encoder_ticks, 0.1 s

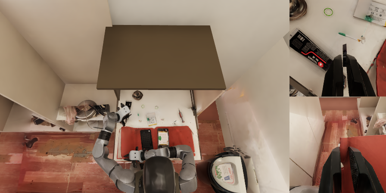R joints -53 -18 71 -27 52 36 -6, 114 166 89, -5 92 -38, 100 4 -3, 10. L joints -67 63 -48 22 -37 36 -56, 374 155 95, 35 -54 -76, -85 -52 -2, 4. Camera 56 59 1055, 43 -1 -90, -1 -100 1
1446,1839,2851,1740,2635,2456,1977,10,1282,2762,1497,2295,1625,2455,1410,4

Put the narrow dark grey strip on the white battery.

1374,1972,2787,1820,2749,2660,1892,0,1264,2740,1482,2314,1645,2450,1400,0
